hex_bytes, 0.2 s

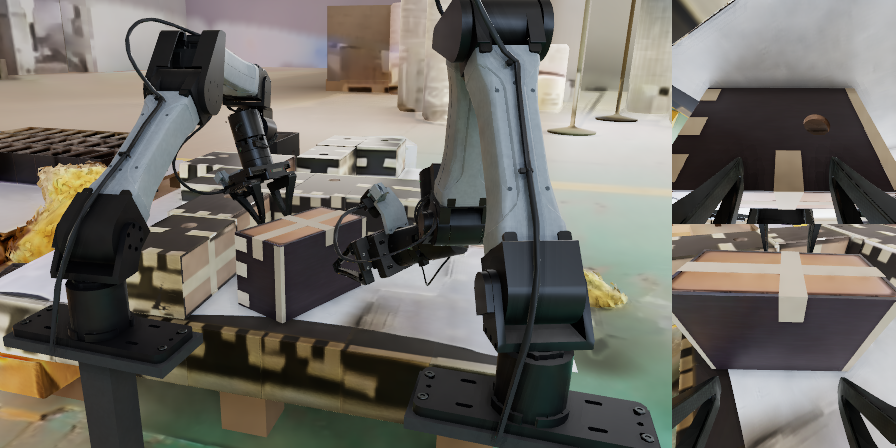R 38 328 868, -69 41 60, 65 -1 76, 90. L -115 298 1011, 29 92 -26, 65 1 76, 64. Camera 430, 0 30 95, 100 0 0

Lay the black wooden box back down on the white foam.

8018058018058157FD14A7E27F385580B7FA7F7559
